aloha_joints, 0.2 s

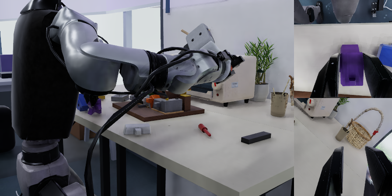R joints 17 -69 -20 -3 33 -23 21, 300 -281 181, 92 40 -5, 35 -72 61, 27. L joints -82 81 -91 -37 13 -27 -66, 149 143 42, -10 0 -99, -2 100 0, 28. Camera -232 -733 236, 55 81 -19, 83 -56 0
[-1.429, 1.418, -1.587, -0.641, 0.225, -0.470, -1.152, 0.34, 0.293, -1.201, -0.345, -0.049, 0.576, -0.409, 0.373, 0.33]

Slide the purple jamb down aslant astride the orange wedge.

[-1.516, 1.535, -1.517, -0.708, 0.172, -0.589, -1.136, 0.18, 0.191, -1.178, -0.296, 0.117, 0.483, -0.649, 0.508, 0.34]
